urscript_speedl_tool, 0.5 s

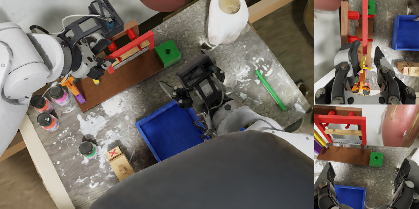R 52 822 260, -56 35 75, 80 0 60, 109. L -106 777 271, 47 82 33, 56 1 -83, 23. Camera 1022, 0 98 21, 100 0 0

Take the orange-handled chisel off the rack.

speedl(in_tool([-0.006, -0.119, 0.046, 0.01, 0.00, 0.00]), a=5) # right
rq_move(178) # right
speedl(in_tool([-0.093, 0.081, -0.042, 0.18, 0.32, -0.13]), a=5) # left
rq_move(205) # left
